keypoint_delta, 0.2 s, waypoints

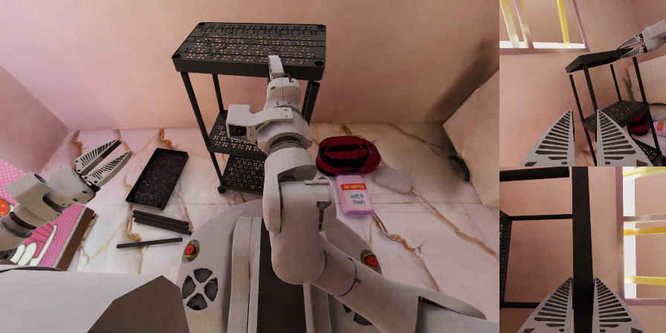R 36 258 442, -2 3 100, 3 -100 3, 35. L -372 401 342, 66 -5 75, 73 27 -63, 39. Base. Head 5 56. Camera 950, -5 83 56, 100 6 0

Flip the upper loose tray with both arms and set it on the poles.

R501499501501464500499535498 L500500500504501497497499503 E500499
